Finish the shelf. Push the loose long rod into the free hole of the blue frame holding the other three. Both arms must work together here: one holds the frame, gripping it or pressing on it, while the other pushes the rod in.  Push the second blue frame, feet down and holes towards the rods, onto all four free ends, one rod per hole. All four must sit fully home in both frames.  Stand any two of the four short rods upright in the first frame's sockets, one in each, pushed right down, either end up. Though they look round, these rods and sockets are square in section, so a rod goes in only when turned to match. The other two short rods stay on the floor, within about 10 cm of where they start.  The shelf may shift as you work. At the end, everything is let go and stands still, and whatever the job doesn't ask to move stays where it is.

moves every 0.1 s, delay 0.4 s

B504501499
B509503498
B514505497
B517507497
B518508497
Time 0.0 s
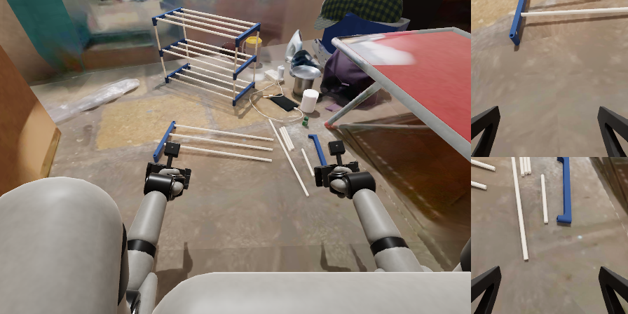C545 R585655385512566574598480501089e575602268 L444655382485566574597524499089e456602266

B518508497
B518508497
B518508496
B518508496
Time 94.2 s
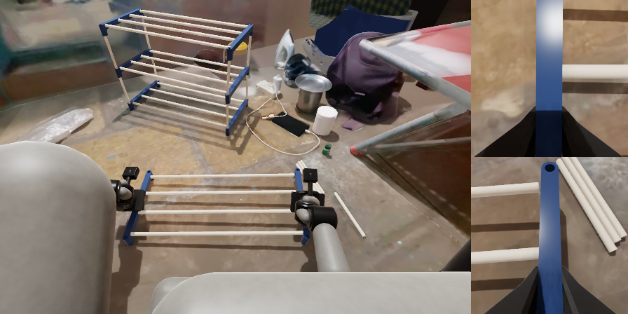C546 R558674372506567574600500492019e548611257 L414681368503589545600497499019e437586282

R499502499
R499502499
R499502499
R499502499
R499502499
R499502499
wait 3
R499501500500499500490
R498501500500498500490
R498501500
R498501500500498500490
hold
R499501500500498500490
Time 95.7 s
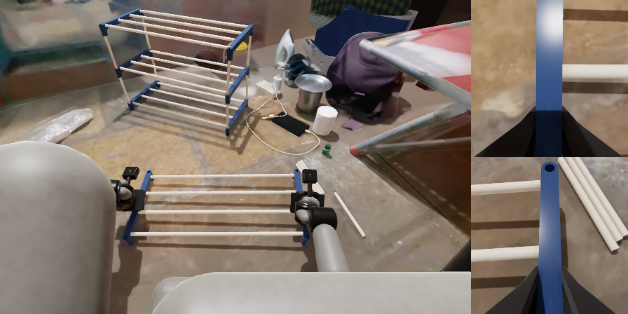C546 R558674371505567574600500493019e548611257 L414681368503589545600497499019e437586282

hold
hold
hold
hold
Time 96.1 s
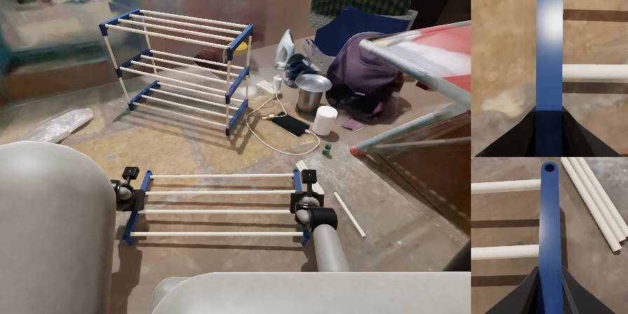C546 R557674371504567574600500494019e548611256 L414681368503589545600497499019e437586282

hold
hold
hold
R499502500
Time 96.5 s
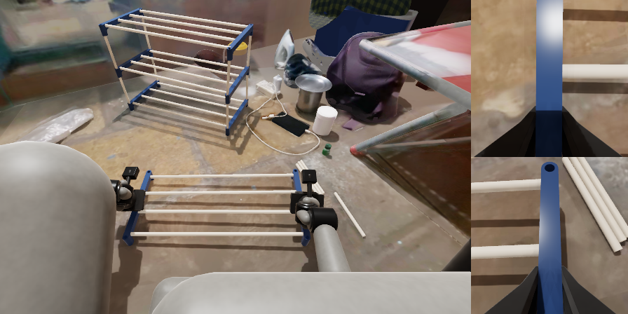C546 R557674371503567574600500495019e549611256 L414681368503589545600497499019e437586282

R500504500
R500506501500500501490 L500501500500500502490
R500510500
R501510500500500502490
R501510500 L500500500500501502490
R501508500
R500504500
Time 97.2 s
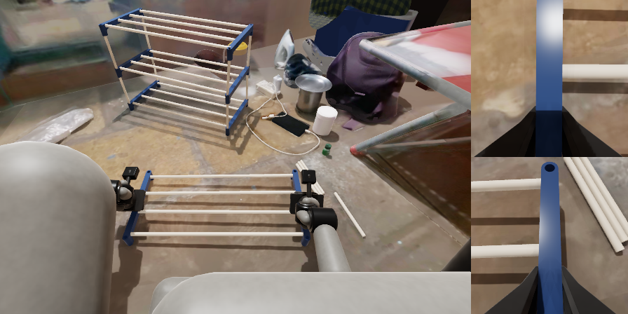C546 R557675371503568574600500496019e549611257 L414681368502589545600498499019e437586282

R499502501
hold
hold
hold
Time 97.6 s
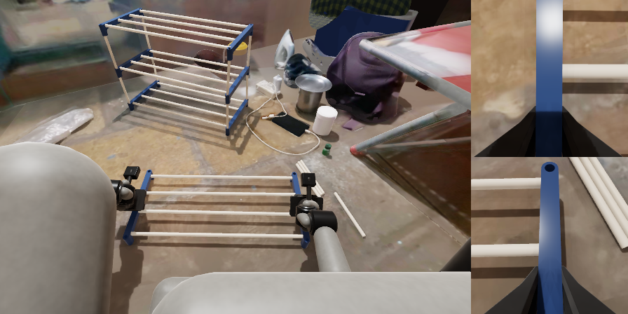C546 R557678371502568573600501497019e549611258 L414681369501589545600500499019e437587281

hold
hold
hold
hold
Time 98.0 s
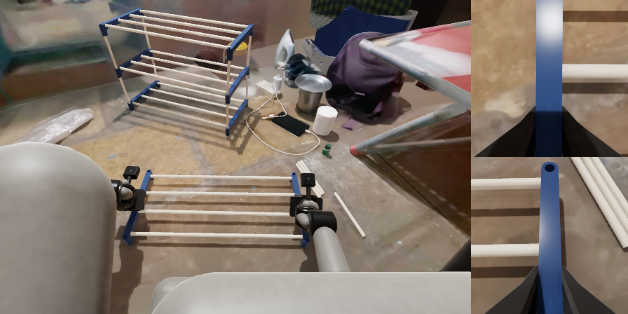C546 R557679371502568573600501497019e549611258 L414681369501589545600500499019e437587281

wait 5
R499501500
R498501501500499499490
R498501501
R498500501500498499490
R497500501
R497500501
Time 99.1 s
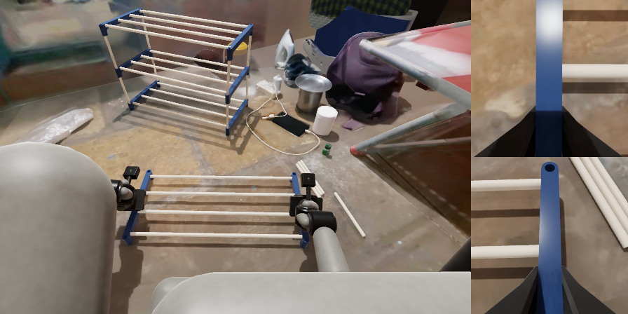C546 R557679371502568574600502496019e549611258 L414681369501589545600500499019e437587281

R497501501500498498490
R497501500
R497500500
R498500500
R498500500
R498500500
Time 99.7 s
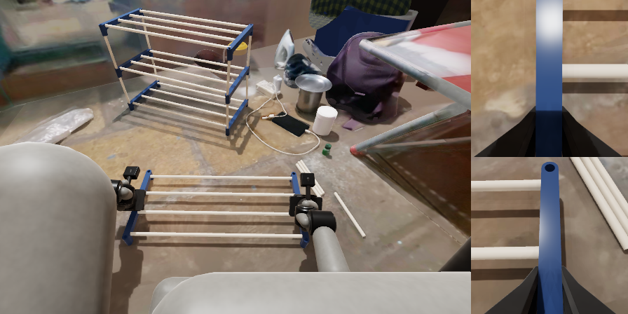C546 R557679371502568574600501497019e549611258 L414681369501589545600500499019e437587281

R498500500
R498500500
R498500501
R498500500
R498500500
R498500500
R498501500
R498501500
R498500501500499500540 L501501500501500500540
R498500501500499500540 L500501500501500500540
R499500500500500500540 L498501500500500501540
R507502499500501499527 L489503496499498503526
R509502498500501498513 L486501496499498503512
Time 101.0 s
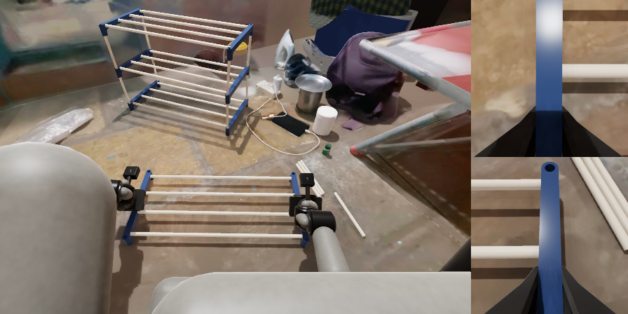C546 R556679371502568574600500498022e549611258 L414680369501589545600500499022e437587281

R509502498500501498506 L485501495499498503505
R509502498 L484501495499498504500
R509502499 L483501495499498504500
R509502498 L483501495499498504500
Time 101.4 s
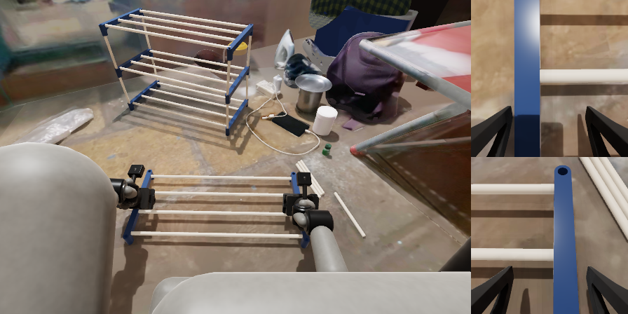C546 R554678372499567574600502499069e549611258 L418680370504589546600497497068e437587281

R507495494 L484488491499499503500
R507488490 L484475487499499503500
R506479482 L482455481500499504500
R506474476 L481446475499499505500
R510475474497500498500 L500452482500504500500
R513479475496500498500 L518462492501507496500
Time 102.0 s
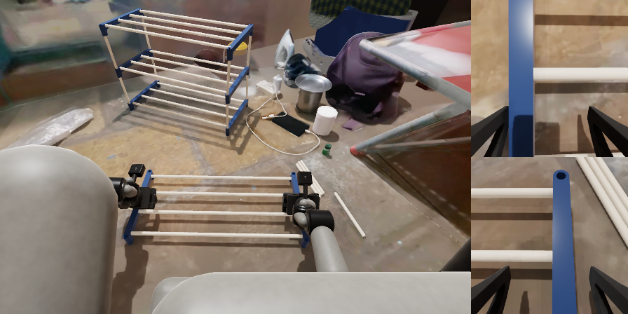C546 R554676372500566575600502499072e549611256 L420677370506589546600495497070e435587278

R523488481495498498500 L537470500503510491500
R530496486493496498500 L546472505504512490500
R542505489491495497500 L544472507503512490500
R547503494491494496500 L546472508503512490500
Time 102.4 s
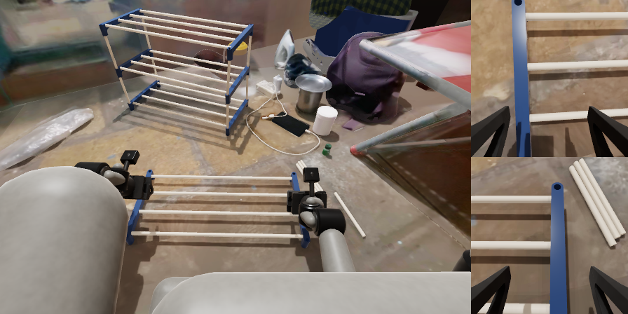C546 R555664365500567574600501499072e550613248 L425657365512587547599491492070e424585266

R548502498491494496500 L547468512505512489500
R548503497491494496500 L549467513505512489500
R548505495490494497500 L550469513505512489500
R549505494490494496500 L550469513505512489500
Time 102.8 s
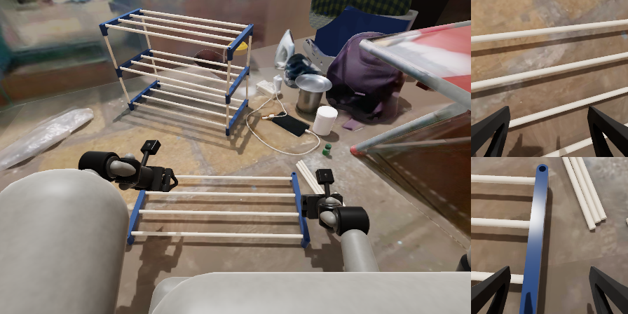C546 R565663359495574567600502506072e559612245 L449646366537581546592473473070e423584266

R550504496491494496500 L550468515505511488500
R550503496491494496500 L549469516505511488500e517502522
R548503496491495496500 L545472517505510490500
R544502497492496496500 L541476515505509491500
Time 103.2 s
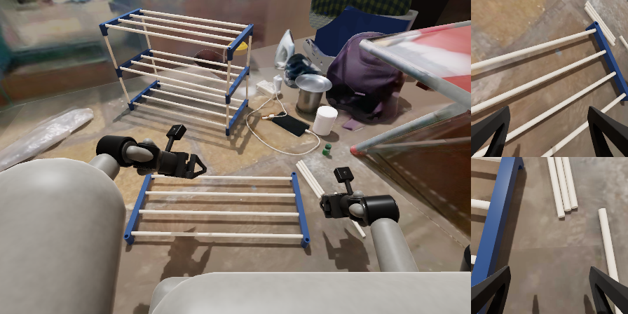C546 R581665358490582556599501516072e573609250 L474633369561569540578457454070e426583271

R530506499496498497500 L531481514505507493500
R519511500 L521486514504504495500
R509511500 L509494512503502498500
R506510499 L503498510
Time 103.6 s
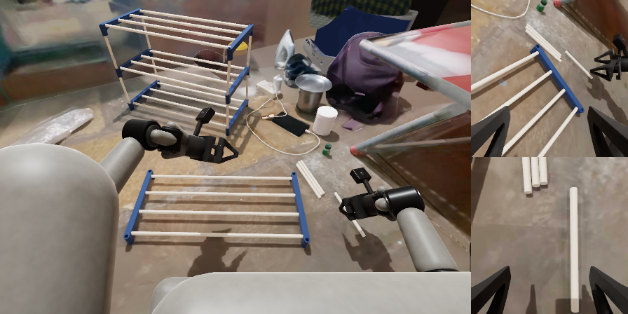C546 R596667356487589544597502525072e585604254 L499620372581552529557445439070e432584279

R504503501 L494503509502498502500
R505501501 L490505508501498503500
R507499501 L487508507501497504500
R507499501 L488507507501497504500
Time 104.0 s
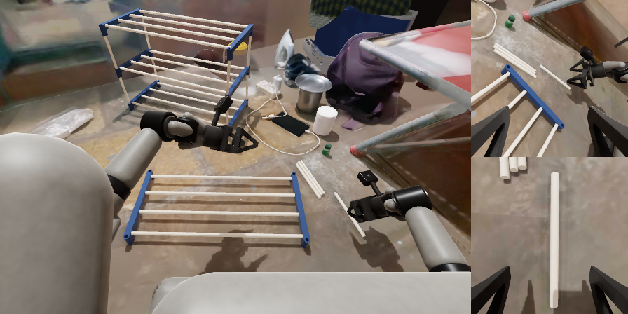C546 R602671356488590542597501526072e588601257 L511613374588542523545442432070e437583285

R507499501 L488508507501497503500
R507499501 L487508507501497503500
R507499501 L488507507501497504500
R506499501 L488507507501497504500
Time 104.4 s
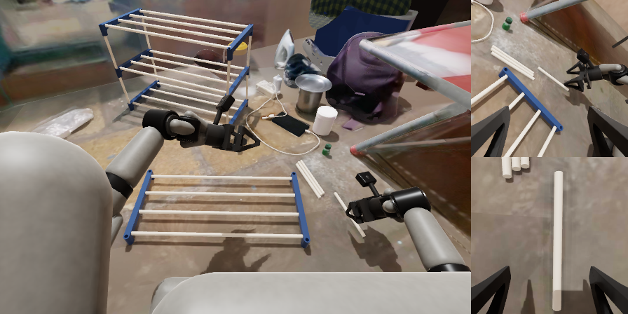C546 R601672355487590542597502526072e588601257 L512612375588541522544442432070e438583286

R504499501 L487508506501497503500
R503500500 L488507506501497503500
L487507507501497504500
L487507508501497504500
L487507507501497504500
R502505500499500500466 L488508506501497504500
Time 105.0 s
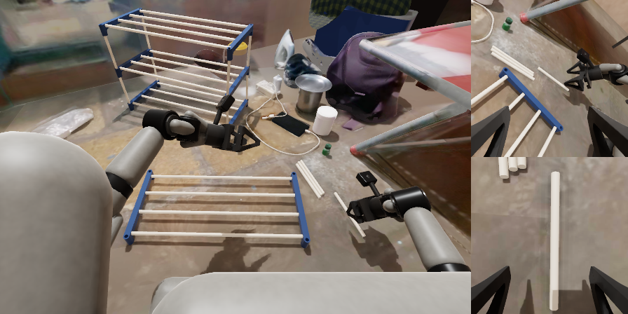C546 R602672356488590542597501526072e588601257 L512612375588541522544442432070e438583286

R503510500499500500466 L487508507501497503500
R503517500499500500479 L487508507501497503500
R500522501 L487507507501497504500
R498524501 L488507507501497504500
R499521501 L487508507501497504500
R499516502 L488508506501497503500
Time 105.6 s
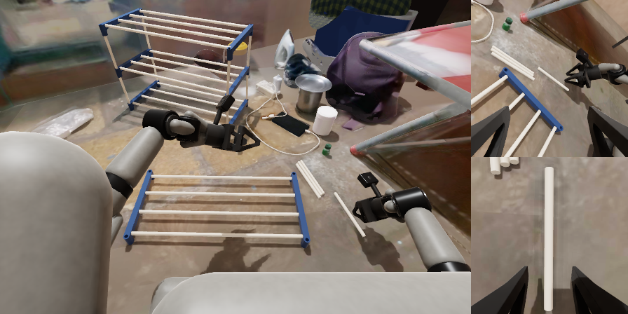C546 R604674356489590541597500525037e588601258 L512612375588541522544442432070e438583286

R498513502 L488508506501497504500
R497509502 L487507507501497504500
R497506501 L487507507501497503500
R497502501 L487508506500497503500
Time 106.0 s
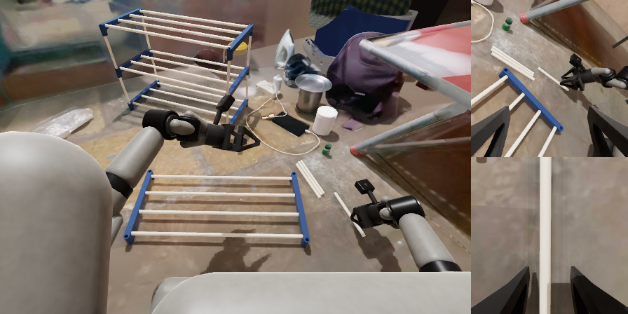C546 R605683355489591541597500525037e586601261 L512612375588541522544442432070e438583286

R497501501 L487508507501497504500
R497501501 L487507507501497504500
R497502501 L488507507501497504500
R497501501 L488508506501497504500
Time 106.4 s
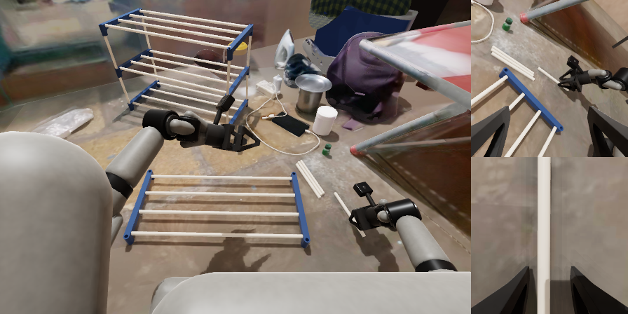C546 R605686356489591541597500525037e585601263 L512612375588541522544442432070e438583286

R498501501 L487508506501497503500
R498501500 L487508506500497503500
R498501501 L487507507501497504500
R498501500 L487507507501497504500
R498501500 L488507507501497503500
R498501500 L487508507501497503500
R498502500 L487508507501497504500
R498502500 L488507507501497504500
R498501501 L488507506501497504500
R496503500500501500463 L488508506501497503500
R494506500500501500463 L487508506501497503500
R495506499500500500477 L487507507501497504500
R497505498499500500493 L487506508501497504500
R497504498499500501493 L488507507501497503500
R497504497499500501493 L488508506500497503500
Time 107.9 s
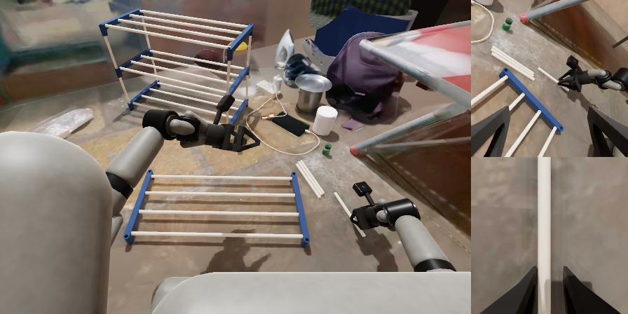C546 R605686356490591541597500525016e585602263 L512612375588541522544442432070e438583286

R497504497 L487507507501497504500
R497503497 L488507507501497504500
R497504497 L488508506501497503500
R497503498 L488508506501497503500
R497503497 L487507507501497504500
R497504497 L487507507501497504500
R497504498 L487508507500497504500
R497503498 L487508506500497503500
R497504497 L488507507501497503500
R497504497 L488507507501497504500
R497503497 L488507506501497504500
R497494497 L489508507501497503469
R497484498 L490510508501497503469
R497469499501499501492 L492511509501497504482
R498460498 L493512509501497504500
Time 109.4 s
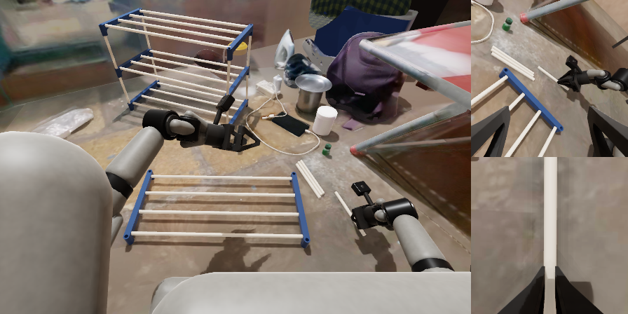C546 R604686357490590542597499525009e584602263 L512612375588541522544442432070e438583286

R488463501505495502492 L493511510501497504500
R480471503509492502492 L493510511501496504500
R465482503513488504492 L493511511501496504500
R459486504516486505492 L494512511501497504500
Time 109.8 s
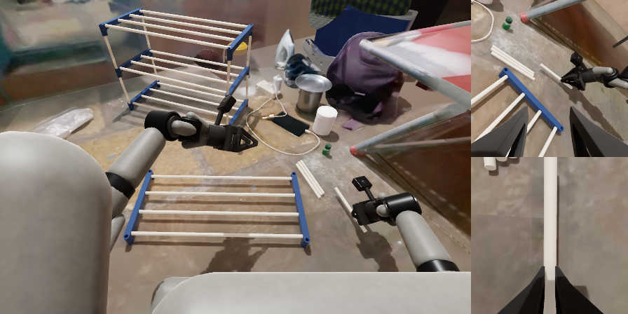C546 R602677357489590542597500525009e586602260 L513613375588541522544442432038e438583286

R456487506518485505492 L493513511501497504500
R457487507518485505492 L493510511502496504500
R456486508518485505492 L493510511502496504500
R453485508518485505492 L494512510501497504500
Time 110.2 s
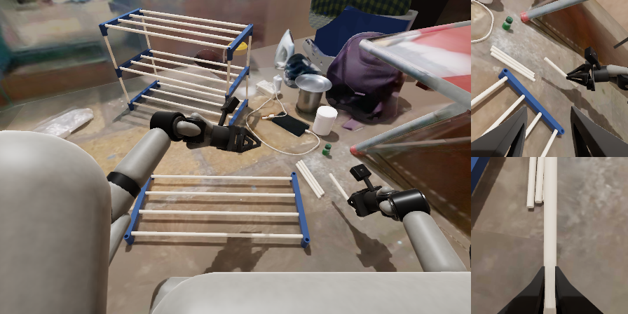C546 R593664361481582554593496538009e587603252 L515615376588542522545442432039e440584287

R452484509518485505492 L493513510501497504500
R455485509518485505492 L493511511502497504500
R458487509517485504492 L493510511502497504500
R458485510517485504492 L493511510501497504500
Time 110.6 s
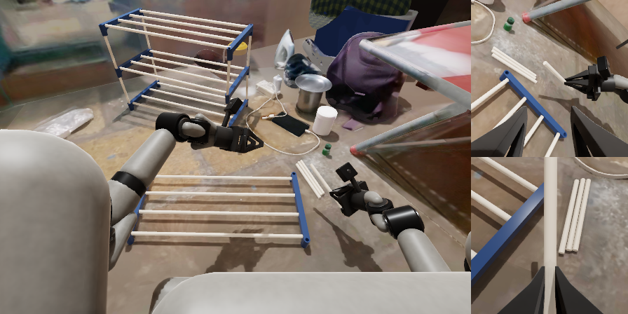C546 R576657365464564568583488555009e585605246 L517617377588542523546442432039e442584288

R459482512517486504492 L493511510501496504500
R463483512517487504492 L493511510501496504500
R469488509513489503492 L492511510501497504500
R475490507510491502492 L490511509501497504500
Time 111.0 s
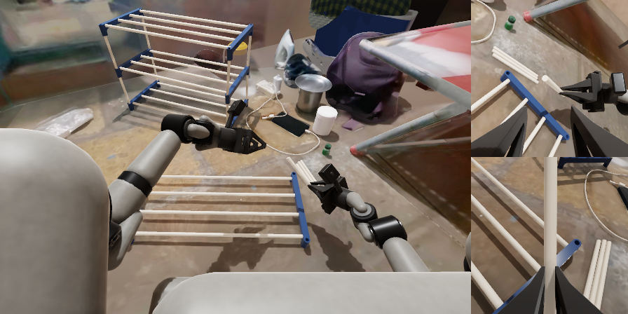C546 R558651368445542572571477567009e583606246 L519619378587543523546443432039e444584289

R483492505507494501492 L489508509502497504500
R489495504504496501492 L489507508502497504500
R494499501 L488508508501497504500
R497501500 L488508508501497503500
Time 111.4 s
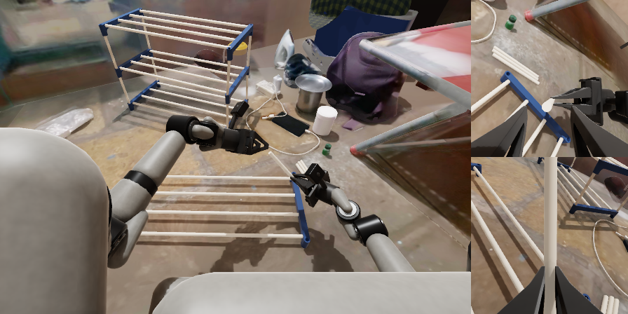C546 R544645372432524569560465572009e580606253 L521620379587544524547443433039e446585290

R498501499 L487508508501497504500
R498501499 L487508507501497504500
R498501499 L487508507501497504500
R498501499 L487508507501497504500
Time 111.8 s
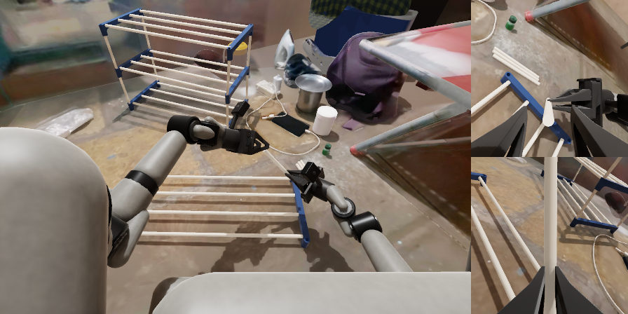C546 R541643373429520568558462572009e578606257 L521620380587543524547443433039e446585290

R498501499 L487508507501497504500
L487508507501497504500
L490506505501498502500
L493504504
L495503502
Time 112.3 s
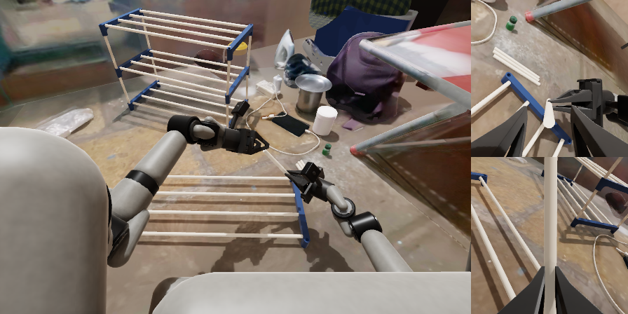C546 R540643373429520567557462572009e578606257 L521620380587544524548443433039e446585290

L496502502
L497501502
L497501502
L497501502
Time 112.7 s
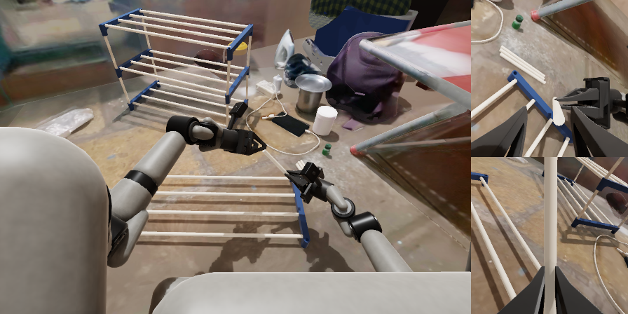C546 R540643373429520567557462573009e578606257 L519622381585545526550445433039e446585290

L497501501
L497502502
L497502501
L497501502
L497501502
L497501501
L501507497499499500500
L504513492498499500500
L510519487497498500500
L517524482496498499500
L521521488
L518515498
L512508503
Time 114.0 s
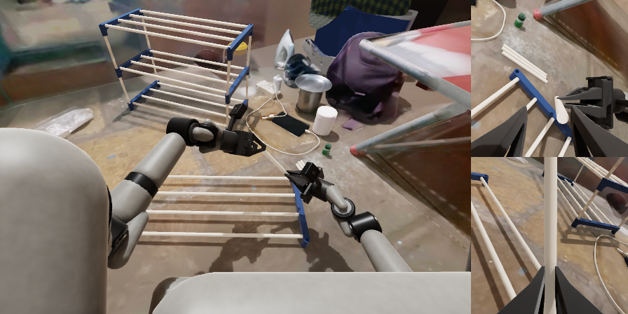C546 R540643373428520567557462573009e578606257 L519624380584547527551445434039e447585290

L507504504
L503502503
L501502502
hold
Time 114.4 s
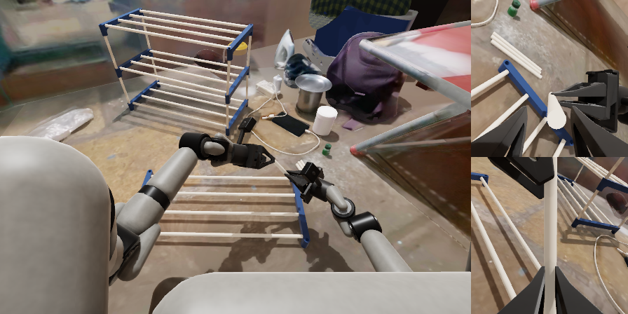C546 R540643373428520567557462573009e578606257 L527631376585546525551441437039e450589288

hold
L499502501
L499502501
hold
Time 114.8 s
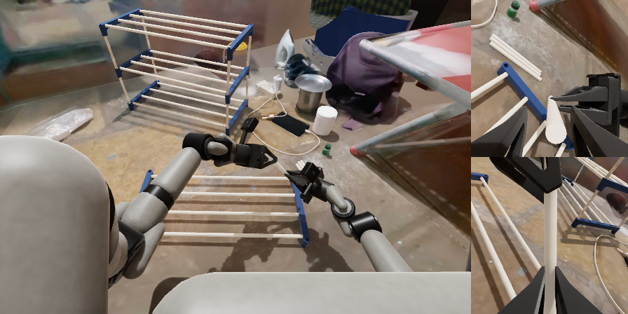C546 R540643373428520567557462573009e578606257 L528632377585546526551441437039e452590288

L500502500500500501461
L500502501500500501461
L500502500500500500475
L498502502500500500490
L498501502500500500490
L498501502500499501490
L498501502
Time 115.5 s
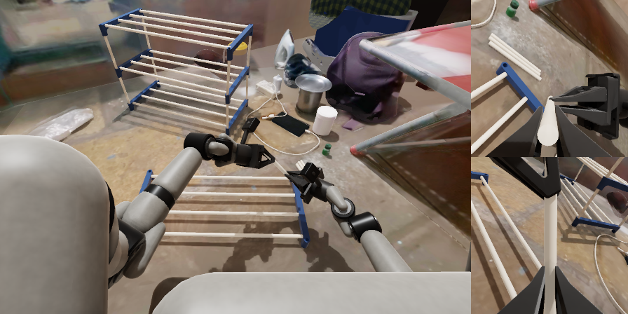C546 R540644373429521567557462573009e578606257 L529632376585546525551442437010e452589289

L498501502
L498502502
L498502502
L498502502
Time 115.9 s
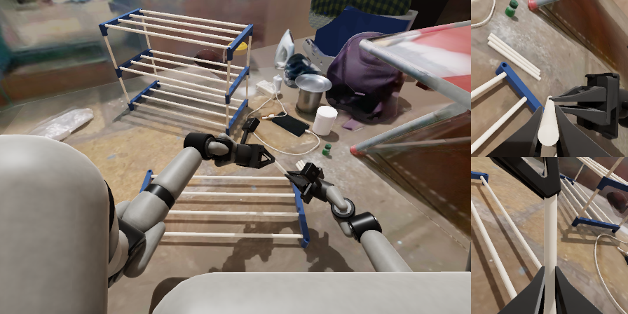C546 R540644373429521567557462573008e578606257 L529632376585546525550441437010e452589289

L498502502
L498502502
L498502501
L498501501
L498502501
L498503501
L498503501 B504499499
L498502501 B509497498
L498502501 B513495498
L498502501 B516493498
L498502501 B517491497
L498502501 B517491497
L498502501 B517491497
L498502501 B517491497
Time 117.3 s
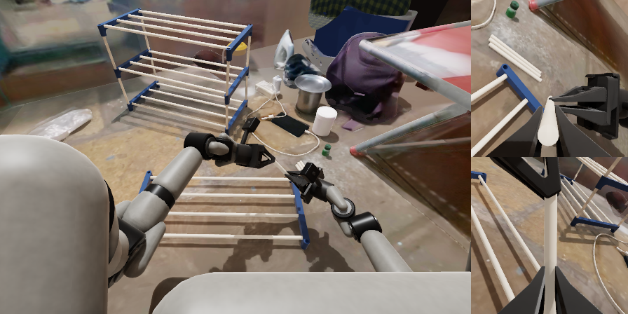C546 R540640367429521567557462572008e577602250 L528627370585546525550441436010e451585283

L498502501 B518491498
L498502501 B518491498
L498503501 B518491497
L498503501 B517491497
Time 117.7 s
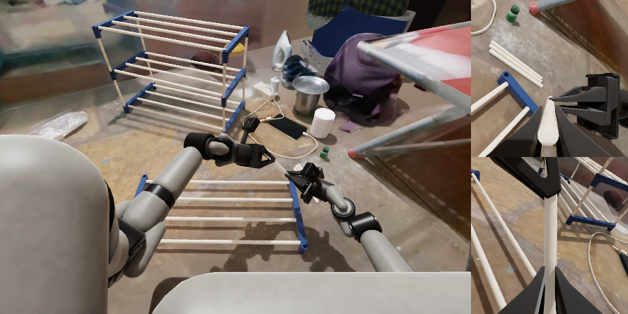C546 R542643371429521567557462572008e579605255 L530631375585546525550441436010e453588287

L498502501 B517491497
L498502501 B517491498
L498502501 B517491498
L498502501 B518491498
